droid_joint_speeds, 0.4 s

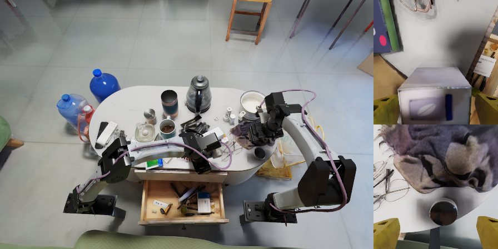R joints 6 87 68 -62 0 -4, 293 -349 126, 16 2 -99, 17 -99 1, 70. L joints -67 134 112 -54 0 1, 196 -93 42, 10 -23 -97, -93 -37 -1, 68. Camera -106 -44 901, 50 3 -87, 4 -100 -1

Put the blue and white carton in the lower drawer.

[0.00, 0.00, 0.00, 0.00, 0.00, 0.00, 0.26, 0.00, 0.00, -0.02, 0.00, 0.00, 0.00, 0.47]
